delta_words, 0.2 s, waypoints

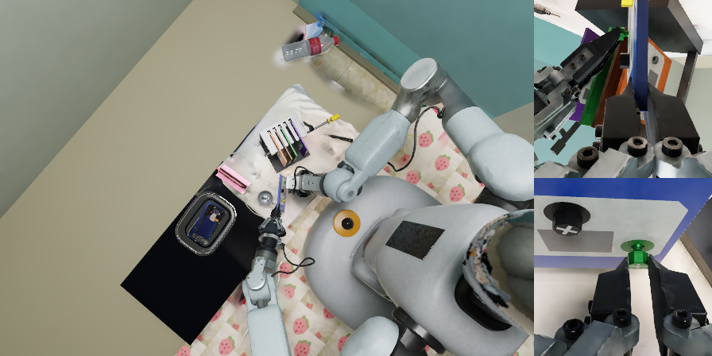R 74 1198 107, -46 88 11, 8 -8 99, 10. L 36 1149 24, 21 51 84, -96 26 8, 5. Camera 1286, 0 99 10, 100 0 0

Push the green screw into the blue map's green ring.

R left 6 down 1 away 1 cw 1 close 10 L right 1 up 1 tipaway 0 close 5
